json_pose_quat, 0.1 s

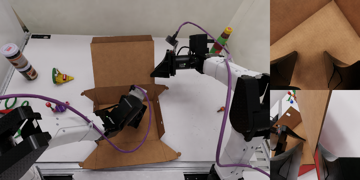R 414 -101 143, 10 97 -23, 76 -22 -60, 30. L 280 -15 21, 64 -37 -68, -50 -86 0, 57. Camera -1 5 702, 51 -4 -86, -2 -100 4
{"right": {"position": [0.414, -0.101, 0.143], "rotation": [0.543, -0.723, -0.304, -0.299], "gripper": 0.030}, "left": {"position": [0.280, -0.015, 0.021], "rotation": [0.105, 0.884, -0.238, 0.388], "gripper": 0.057}}

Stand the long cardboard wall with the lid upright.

{"right": {"position": [0.375, -0.091, 0.160], "rotation": [0.534, -0.682, -0.375, -0.329], "gripper": 0.029}, "left": {"position": [0.270, -0.004, 0.003], "rotation": [0.090, 0.896, -0.249, 0.357]}}
